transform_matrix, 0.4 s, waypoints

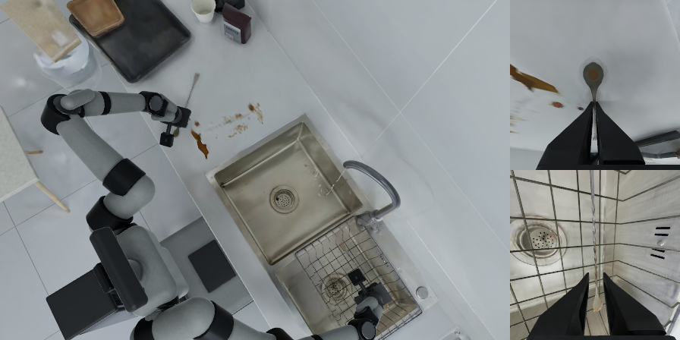R 543 -397 111, 39 18 -90, 92 0 39, 22. L 288 454 180, 16 15 -98, -67 74 0, 4. Camera 223 -163 1567, 14 22 -97, 85 -53 0
right matrix: -0.074 0.919 0.387 0.543 0.983 0.002 0.182 -0.397 0.167 0.394 -0.904 0.111; gripper: 0.022
left matrix: -0.728 -0.668 0.157 0.288 -0.651 0.744 0.146 0.454 -0.215 0.004 -0.977 0.180; gripper: 0.004

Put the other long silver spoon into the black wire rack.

right matrix: -0.115 0.911 0.397 0.519 0.979 0.037 0.199 -0.396 0.167 0.412 -0.896 0.215; gripper: 0.023
left matrix: -0.879 -0.438 0.187 0.293 -0.429 0.899 0.086 0.380 -0.206 -0.005 -0.978 0.249; gripper: 0.000
